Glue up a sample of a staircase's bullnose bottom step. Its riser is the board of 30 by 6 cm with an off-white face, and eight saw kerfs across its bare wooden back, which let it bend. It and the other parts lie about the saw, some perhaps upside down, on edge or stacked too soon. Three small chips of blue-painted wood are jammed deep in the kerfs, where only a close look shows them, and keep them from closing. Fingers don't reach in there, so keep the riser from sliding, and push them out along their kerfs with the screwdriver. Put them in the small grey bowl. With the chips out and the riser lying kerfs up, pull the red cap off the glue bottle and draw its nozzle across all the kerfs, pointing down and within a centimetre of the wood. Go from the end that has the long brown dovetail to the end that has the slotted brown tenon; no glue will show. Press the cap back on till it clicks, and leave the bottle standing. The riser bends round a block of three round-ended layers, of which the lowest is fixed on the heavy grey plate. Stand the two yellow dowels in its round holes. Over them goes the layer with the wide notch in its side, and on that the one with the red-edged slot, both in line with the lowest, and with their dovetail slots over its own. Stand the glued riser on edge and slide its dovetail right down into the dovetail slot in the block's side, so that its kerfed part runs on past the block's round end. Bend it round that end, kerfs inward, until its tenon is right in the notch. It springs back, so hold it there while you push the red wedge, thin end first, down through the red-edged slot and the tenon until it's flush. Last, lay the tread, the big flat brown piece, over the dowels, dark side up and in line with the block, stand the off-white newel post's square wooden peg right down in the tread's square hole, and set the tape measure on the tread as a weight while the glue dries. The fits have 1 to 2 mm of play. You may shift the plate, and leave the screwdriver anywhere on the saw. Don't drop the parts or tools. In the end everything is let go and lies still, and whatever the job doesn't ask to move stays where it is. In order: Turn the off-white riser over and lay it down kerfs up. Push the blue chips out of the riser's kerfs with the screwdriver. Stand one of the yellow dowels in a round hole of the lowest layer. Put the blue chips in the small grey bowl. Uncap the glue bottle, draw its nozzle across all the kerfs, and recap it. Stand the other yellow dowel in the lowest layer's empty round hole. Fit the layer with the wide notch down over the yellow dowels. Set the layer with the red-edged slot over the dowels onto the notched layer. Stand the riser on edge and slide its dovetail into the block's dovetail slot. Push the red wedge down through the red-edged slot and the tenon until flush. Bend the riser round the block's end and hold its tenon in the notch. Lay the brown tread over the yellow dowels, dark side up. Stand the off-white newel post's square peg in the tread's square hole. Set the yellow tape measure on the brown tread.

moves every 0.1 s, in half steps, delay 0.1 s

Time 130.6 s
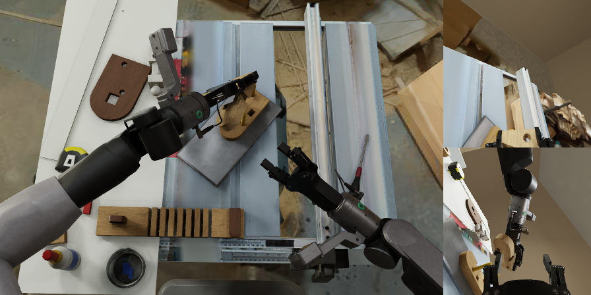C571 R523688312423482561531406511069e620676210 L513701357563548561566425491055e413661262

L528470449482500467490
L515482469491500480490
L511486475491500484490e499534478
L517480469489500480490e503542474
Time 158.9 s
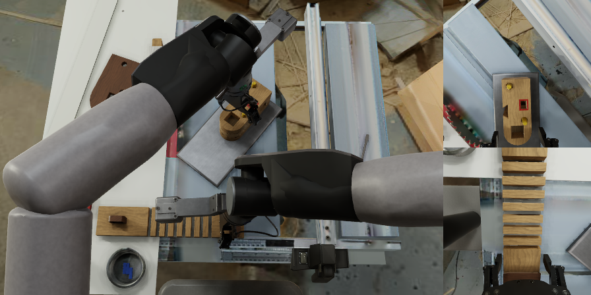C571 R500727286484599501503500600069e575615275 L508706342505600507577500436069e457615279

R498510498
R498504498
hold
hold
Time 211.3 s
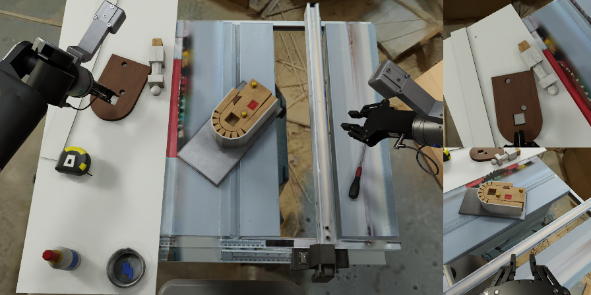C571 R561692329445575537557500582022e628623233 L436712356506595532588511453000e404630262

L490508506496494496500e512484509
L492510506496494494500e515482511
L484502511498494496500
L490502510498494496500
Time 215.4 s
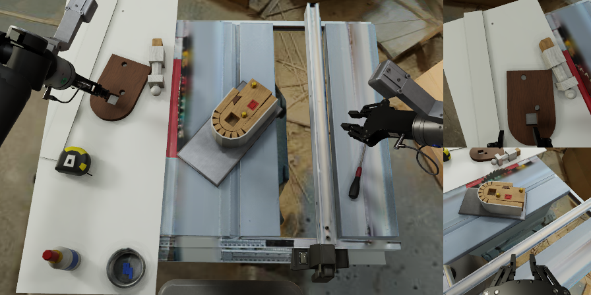C571 R561692329445575537557500582022e628623233 L429715359510596526593500464050e408627266

hold
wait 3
L500520504
L504536508
L506536506
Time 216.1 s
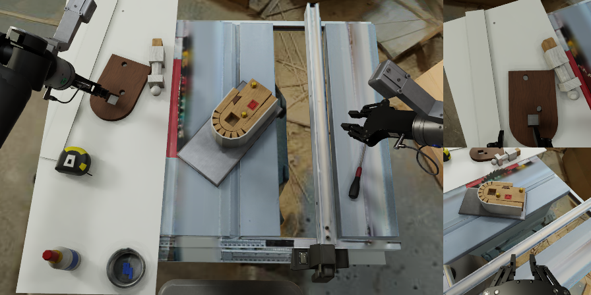C571 R561692329445575537557500582022e628623233 L429718359510596526594500465050e409628266

L504530506
L502524506
L504522504
L504516504e512496509
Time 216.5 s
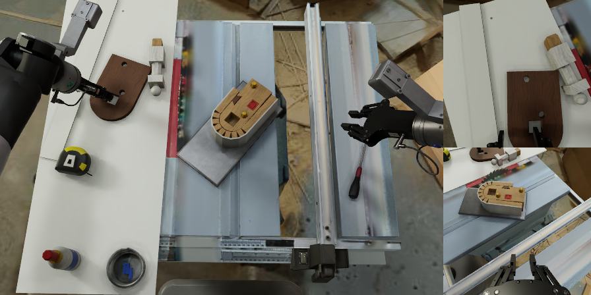C571 R561692329445575537557500582022e628623233 L430723360510596526593499465050e411631268

L502514504e512494509
L498510506
L502508506
L504514504
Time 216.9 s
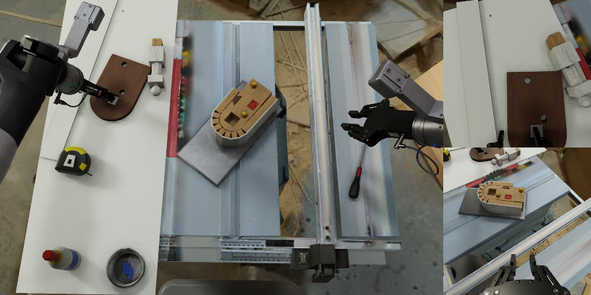C571 R561692329445575537557500582022e628623233 L430726361510596526593500465050e413631270

L502512502
L502506500
hold
hold
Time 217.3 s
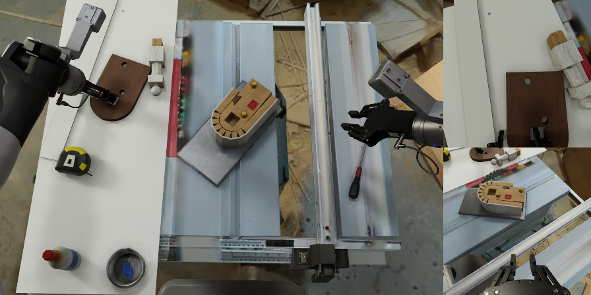C571 R561692329445575537557500582022e628623233 L430728361510596526594499465050e414632270

hold
L502500502500502502460
L502500502500502502460
L500500500500500500461
L500500500500500500461
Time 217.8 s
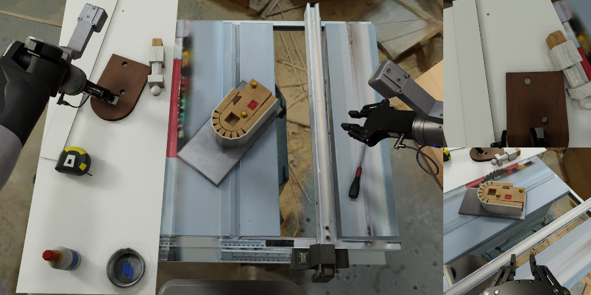C571 R561692329445575537557500582022e628623233 L430728362510596526593500464040e415632271

L500500500500500500461
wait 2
L500470500
L500442500
L512420503502502500490
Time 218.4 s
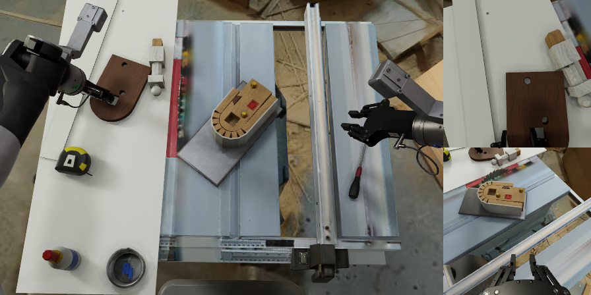C571 R561692329445575537557500582022e628623233 L430725361509596525593500464040e414631270

L526418501502504498490
L550436494502506498490
L562454489502508500490
L565466487502510498490e508464500
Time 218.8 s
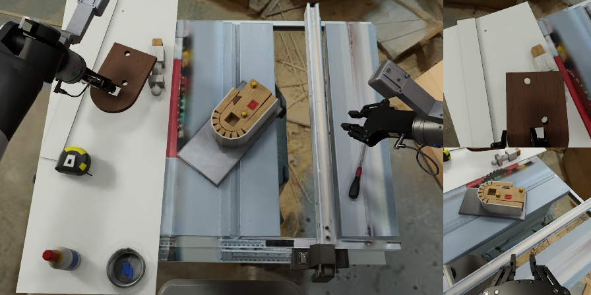C571 R561692329445575537557500582022e628623233 L436712360510596525592500462040e412624268

L566468489502508498490e514462503
L562468489502508502490
L563472487500510500490
L567478485500510500490
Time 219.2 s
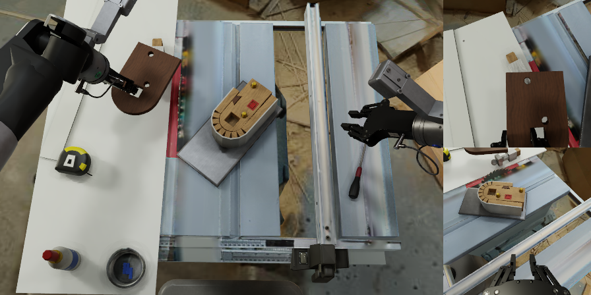C571 R561692329445575537557500582022e628623233 L449707357512596525590500457040e414618269

L571482485502510500490
L571484485500510500490e528472509
L569488487500510500490e535470510
L568492489502510502490
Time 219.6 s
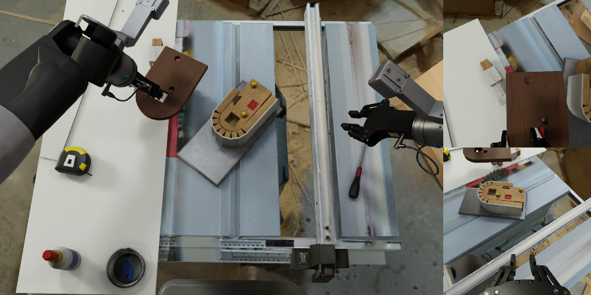C571 R561692329445575537557500582022e628623233 L463704353514596523587499451040e418615270

L565496487502508500490
L569496485500510500490
L573494485500510500490
L571496485500510498490
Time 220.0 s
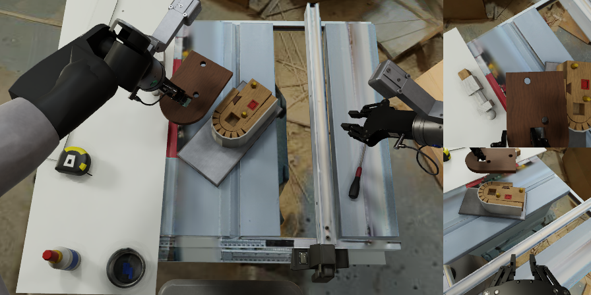C571 R561692329445575537557500582022e628623233 L476704350515596523584500446040e424613273

L567498485502510498490e537486510
L561500485500508500490e538484508
L551498488500508502490
L540498494
